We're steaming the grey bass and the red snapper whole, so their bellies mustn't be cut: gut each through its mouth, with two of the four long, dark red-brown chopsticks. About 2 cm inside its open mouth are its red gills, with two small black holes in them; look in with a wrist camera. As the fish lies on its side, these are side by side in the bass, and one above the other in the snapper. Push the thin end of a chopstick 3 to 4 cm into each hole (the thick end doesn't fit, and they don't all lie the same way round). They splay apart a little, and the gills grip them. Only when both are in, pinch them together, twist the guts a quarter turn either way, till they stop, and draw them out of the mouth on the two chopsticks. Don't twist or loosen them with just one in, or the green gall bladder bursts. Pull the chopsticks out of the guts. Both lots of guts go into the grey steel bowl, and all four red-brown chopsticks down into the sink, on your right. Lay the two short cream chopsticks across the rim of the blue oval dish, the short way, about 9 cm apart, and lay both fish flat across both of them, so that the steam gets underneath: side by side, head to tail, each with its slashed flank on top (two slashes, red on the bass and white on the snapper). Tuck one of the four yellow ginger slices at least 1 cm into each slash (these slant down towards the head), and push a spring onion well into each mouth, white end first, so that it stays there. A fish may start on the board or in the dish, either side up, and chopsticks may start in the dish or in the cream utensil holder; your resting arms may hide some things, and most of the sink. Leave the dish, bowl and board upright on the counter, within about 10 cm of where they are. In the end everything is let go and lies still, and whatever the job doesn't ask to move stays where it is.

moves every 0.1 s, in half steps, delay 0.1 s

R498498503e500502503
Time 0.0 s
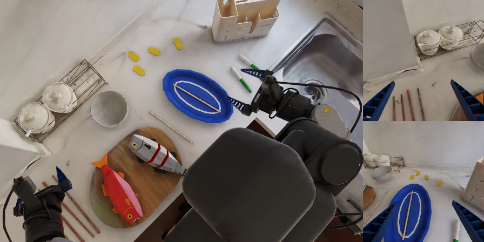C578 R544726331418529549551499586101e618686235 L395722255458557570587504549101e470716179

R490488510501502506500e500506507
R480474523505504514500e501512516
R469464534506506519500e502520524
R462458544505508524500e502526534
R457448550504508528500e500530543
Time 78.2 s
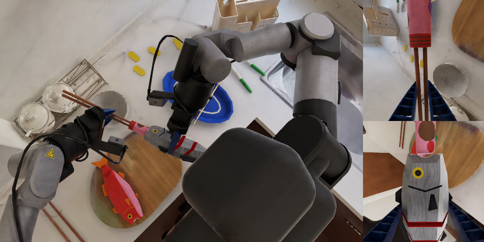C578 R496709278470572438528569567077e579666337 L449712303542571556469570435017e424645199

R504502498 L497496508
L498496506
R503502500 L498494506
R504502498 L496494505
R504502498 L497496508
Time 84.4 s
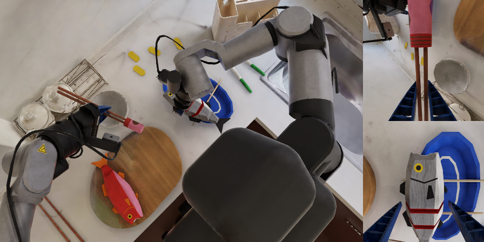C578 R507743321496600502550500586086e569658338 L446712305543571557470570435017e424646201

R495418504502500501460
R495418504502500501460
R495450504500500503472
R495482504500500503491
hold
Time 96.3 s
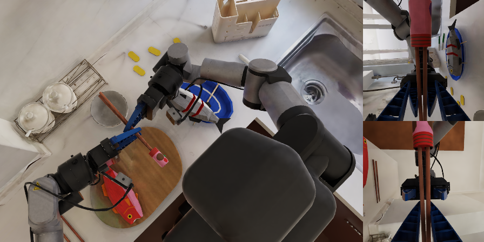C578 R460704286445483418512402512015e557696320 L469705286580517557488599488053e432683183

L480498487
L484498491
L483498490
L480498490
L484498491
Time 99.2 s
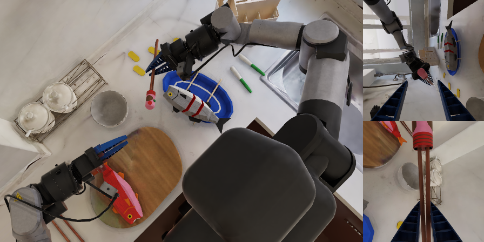C578 R476723341415542467448422535015e588668334 L461704281580517557488599488054e431681180

R549506564498530483500e535456496
R532504537500516490500e520474497
R515504514501506496500e508490499
R504502505
R502504501
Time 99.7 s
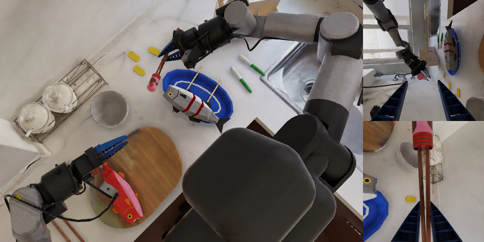C578 R484724352416550481447429546015e595660334 L461704281580517557488599488054e431681180

R502502501
R502502501
R502502504
R502502504
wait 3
L503502502499500502500e500500500
L514510505495502506500e499500504
L530516510490504513500e498498509
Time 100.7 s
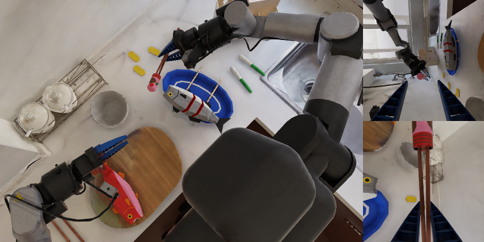C578 R484724352416550482447429546015e595660334 L462705281580519557487598487054e431680180

L540518517488506519500e496498515
L543518522489506524500e494498521
L544514528493504530500e495496524
L544506535496502532500e495496524
L540496540500498533500e495496526
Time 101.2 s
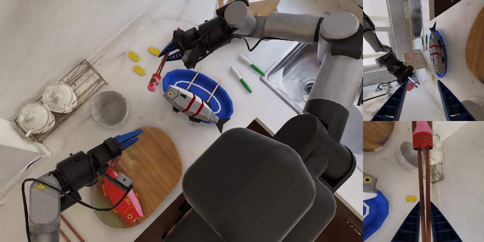C578 R484725353416550482447429546015e595660334 L471711287575541552466591477054e430680184

L536480545509494532500e495494524
L535466546514494528500e495494524
L535456544518494523500e496494525
L533450540521496518500e497494520
L532450531521496516500e497496518
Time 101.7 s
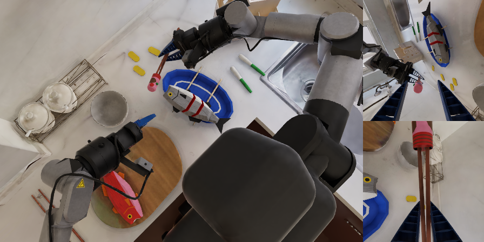C578 R484725353416550482447429546015e595660334 L479704299558553562445581482054e429679190

L528458523516498509500e498496513
L520470513511500506500e498498509
L509486504e499498504
L506494502
L503496502
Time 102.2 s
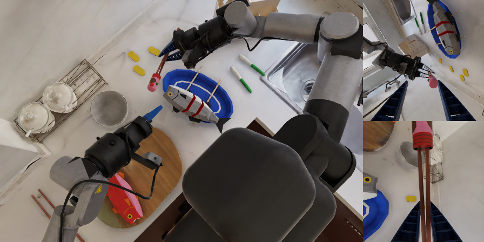C578 R484725353416550482447429546015e595660334 L482698302554551567441580487054e429678192

L503496502
L503496502
L502496501
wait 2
L502502501501500498500e503506500
L505510506501496496500e510522503
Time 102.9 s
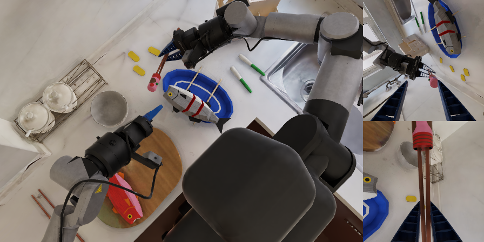C578 R484725353416550482447429546015e595660334 L483698302554550567441580488054e430680192

L506520515499488492500e521542506
L509524522498482489500e530558507
L508522526499476484500e540568507
L501520528499472482500e551574506
L493518530500468480500e558576503
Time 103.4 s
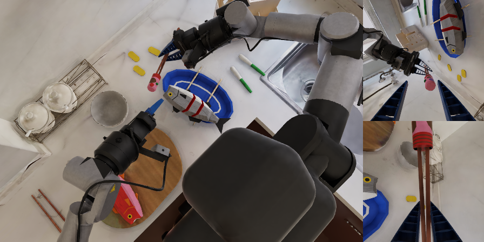C578 R484725353416550482447429546015e595660334 L483703308547546575452585478054e436691194

L486512529501466478500e563570500
L479508524502466477500e561562498
L476506519503468480500e557550498
L479506512500474483500e547538498
L486502505500484490500e528522499
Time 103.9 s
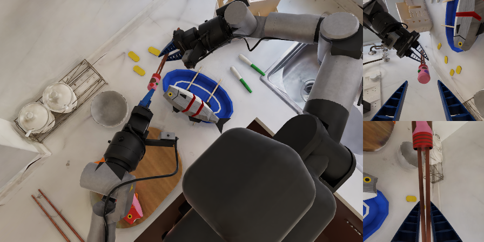C578 R484725353416550482447429546015e595660334 L477705315529538588478592468054e450706194

L494500501501494496500e511508498
hold
hold
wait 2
L505508516
L509514534
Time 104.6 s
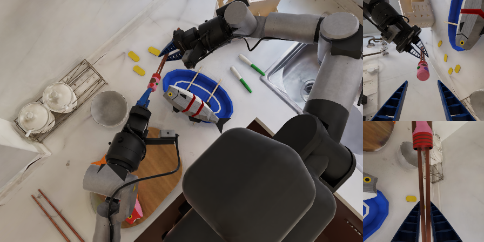C578 R484725353416550482447429546015e595660334 L476706316527537589481593467054e453709195

L511510526
L510508523
L509512524
L512512524
L506506515
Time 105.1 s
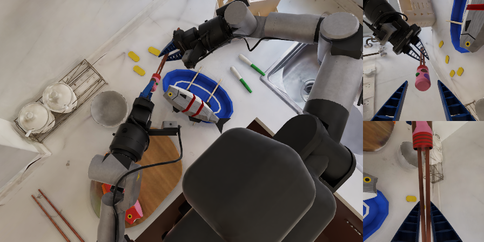C578 R484725353416550482447429546015e595660334 L479709322527537589481593467054e455710200

L508504513
L506506515
L508506513
L504504511
L506504512
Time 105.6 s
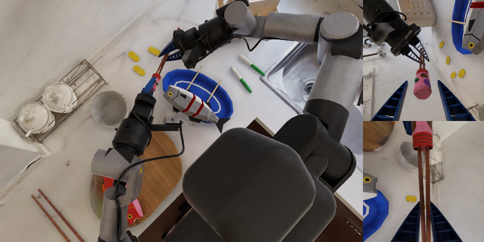C578 R484725353416550482447429546015e595660334 L479710325527537589481593467054e456710203

L506504512
L507504510
L505504506
L503502502499500502492
L502500501499500502492e492494501
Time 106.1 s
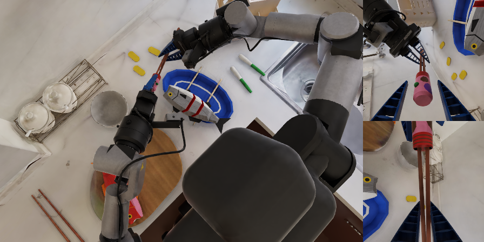C578 R484725353416550482447429546015e595660334 L480711327527537589481592467051e457710204

L504500501500502500484e492494501
L504500501502502501484
L502502501500500500484
L500502500499500502484
L503502500500500500484
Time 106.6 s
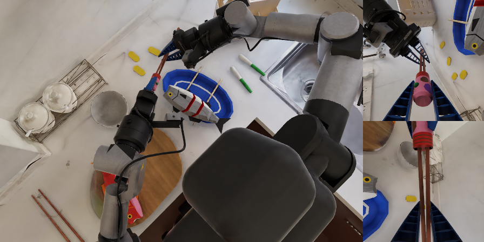C578 R484724353416550482447428546015e595660334 L480711328527537589481593467028e456710204

L503502500500500500484
L503502500500500500492
L503502500499500502492
L503502500499500502492
hold
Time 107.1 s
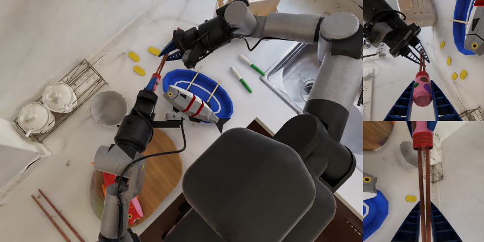C578 R484724353416550482447428546015e595660334 L480711328526537589481593468028e456710204

hold
hold
R500500500500500500531
R500500500500500500531
R500500500500500500519
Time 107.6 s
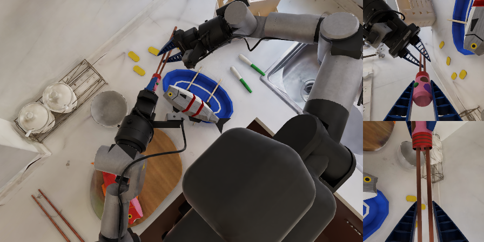C578 R484725353416550482447429546035e595660334 L480711327526537589480592467028e456710205

hold
hold
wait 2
L500498500488484459490
L500498500476468419490
L496500499472460407490
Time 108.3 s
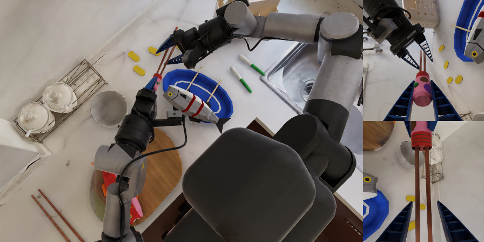C578 R484725353416550482447429546045e595660334 L481711327527537589512590458028e460711206

L494502501472460407490e534514511
L496502499471460408490e523508510
L496500499472462411490
L497498500473462410490
L494502501471460408490e533508512
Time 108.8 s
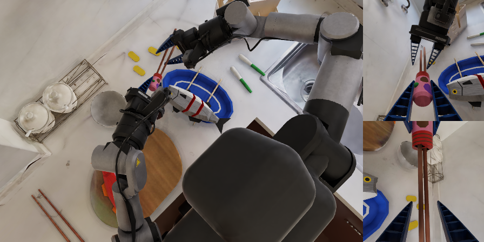C578 R484725353416550482447429546045e595660334 L481711327528538588586532460028e470715210

L494502501484476448490e507502500
L496504499497496490490
R500500500500500500491
R500500500500500500491 L497502498
R500500500500500500482
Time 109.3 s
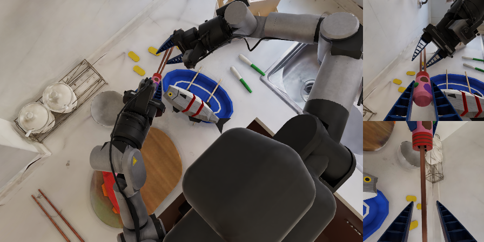C578 R484725353416550482447429546037e595660334 L481711328528537589594508467028e474716212

R500500500500500500482
R500500500500500500482
R500500500500500500485
R500500500500500500488
R500500500500500500491
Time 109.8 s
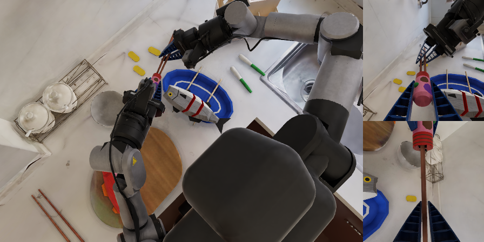C578 R484725353416550482447429546007e595660334 L481711327527537589594508467028e473716211

R500500500500500500493
R500500500500500500495
R500500500500500500495
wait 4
R502502504 L496496489
R501504508 L493492480
R502504511 L492492481e462494474
R501502508 L495492484e452490471
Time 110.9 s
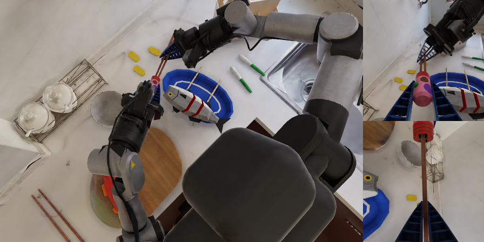C578 R485725354416551482447429546007e594661334 L479710324527537589594507468028e471716209

R501500506 L498490483
R501502508 L498488486
R500502507 L498490489e466488479
R501500506 L497492488e460486477
R499500504 L501492488
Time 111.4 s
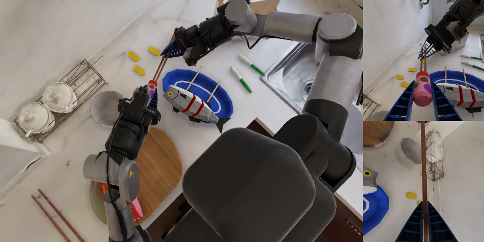C578 R485726356416551482447429546007e594661334 L478709320527538589594508468028e463714203

R499500504 L502492491
R500500503 L502492491
R500500503 L499494492e480490487
R500500503 L498494493e478490486
R499502502 L501496496
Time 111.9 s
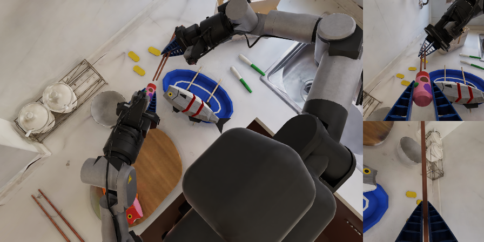C578 R485726357416551482447429546007e593662334 L477708317527538589594508468028e459712200

R499500502 L504492498
R499500502 L502492497
R500500503 L501494496
R500500503 L499494494
L499496494
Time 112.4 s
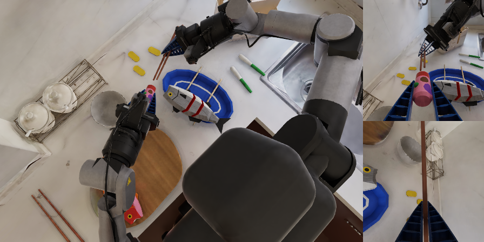C578 R486727357416551482447429546007e593662334 L477707316527538588594509467028e458711199

R499500502 L499496494
R499500502 L499494494
R499500502 L499494494
R499500502 L499494494
R499500502 L501496496
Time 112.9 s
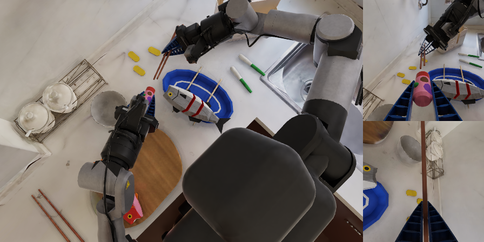C578 R486727358416551482447429546007e593662334 L477706314527538588594509467028e458711198

R499498502 L500496497
hold
hold
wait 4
R505500496502496501494e503502500
R525502484506488502494e515504494
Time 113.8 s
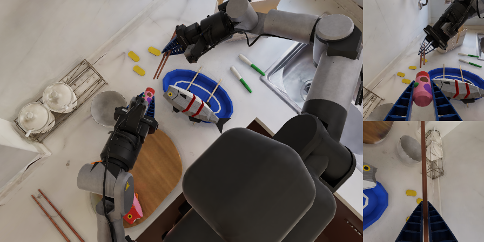C578 R486726358416550481447428545007e595663333 L476706314527538589594508467028e457711197

R551506468513476502494e531506486
R578510456522466501494e544504481
R598508449526460502494e554498475
R615508444528454503494e556492472
R624508441529450502494e554488471
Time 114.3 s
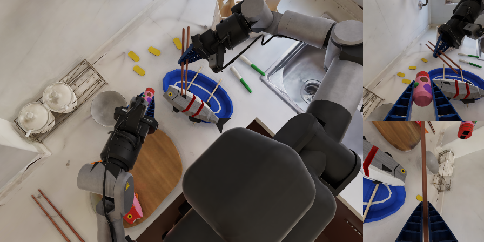C578 R506727346423553464441420509007e603662329 L476706314527538589594508467028e457711197

R626506442528450499494e552482471
R621502446526452499494e545478474
R609500454520456500494e535478476
R586500465514466498494e525482484
R553500480507480498494e516488489
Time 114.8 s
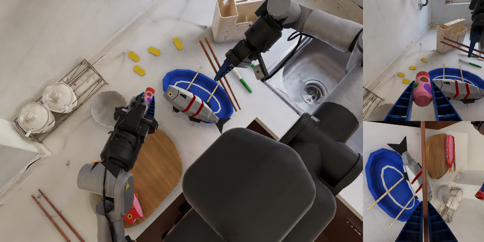C578 R531727334440561448446421470007e613659324 L476706314527537589594508467028e457711197

R523502490502494497494e506494495
R507504498
R503502500
hold
hold
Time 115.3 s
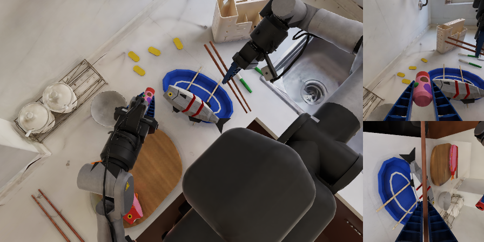C578 R536727332444563447447423465007e615658322 L476706314527537589594508467028e457711197

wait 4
R506506499502498501494e501506498
R520520500507494500494e508512493
R541540498514490498494e515518484
R563556500521488496494e525522474
R587568500526486492494e534524461
R614574505530484487494e540524450
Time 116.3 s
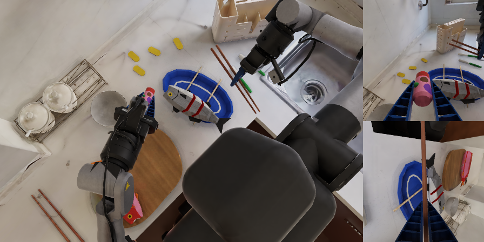C578 R549738333451573453449432447007e620661316 L476706314527537589594508467028e457711197

R637572510530484483494e544518441
R662566514532484477494e549510432
R688554513534486471494e550500423
R707534511532488464494e550488417
R719512505527488458494e543478420
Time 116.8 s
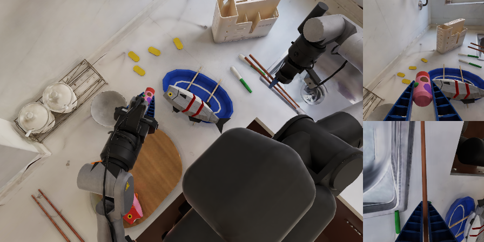C578 R593753338478594474448466422007e631663300 L476706314527537589594508467028e457711197

R720488500522488457494e535472424
R703470493518492459494e528468429
R677458488514494461494e520468440
R634458485508494469494e514472455
R578472489503498482494e506482475
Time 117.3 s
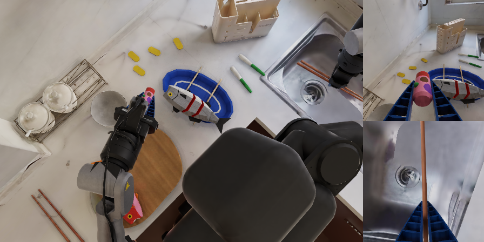C578 R641747337514598489450498414007e637657285 L476706314527537589594508467028e457711197

R530488493500500493494e503494490
R508498496
hold
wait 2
R503508500e500506500
R508532506503506502494e498522503
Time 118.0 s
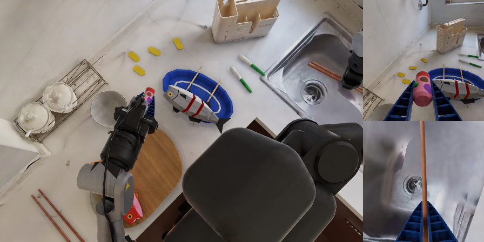C578 R645745337518598489450500414007e638657283 L476706314527537589594508467028e457711197

R512564511505510506494e494544505
R514594511504512508494e488564513
R511616508504512508494e480576520
R505634504502508507494e471584526
R495644496e460588533
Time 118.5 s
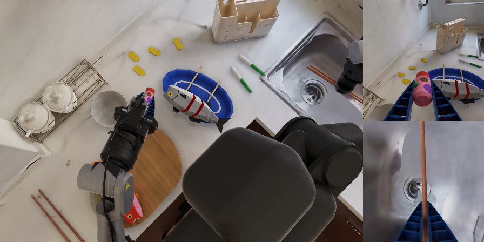C578 R650770339512599492442501418007e633671286 L476706314527537589594508467028e457711197

R485642494497500500494e452586537
R477632490496496499494e444580541
R472612494495490496494e443568540
R472588497496488495494e448554536
R473562502498490496494e457538528
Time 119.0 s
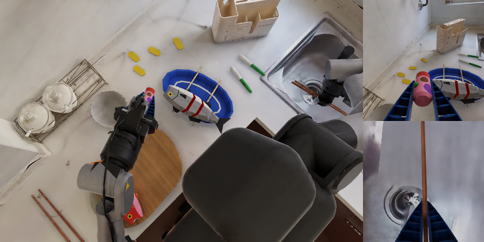C578 R647801336516598490447500415007e623688294 L476706314527537589594508467028e457711197

R484536501497492498494e471522518
R490514503e487510510
R496504505
hold
hold
